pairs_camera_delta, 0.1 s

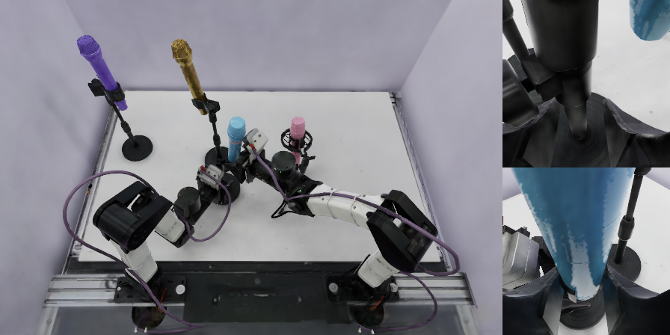R -54 -21 894, -82 -44 37, 58 -68 46, 38. L -87 35 1012, 50 -67 55, 86 44 -26, 45. Camera 960, 0 -51 -86

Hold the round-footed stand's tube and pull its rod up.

R: grip=-38 | L: position x=-2 y=+2 z=+4 rotation rx=-0.2 ry=+0.1 rz=-1.2 grip=-1
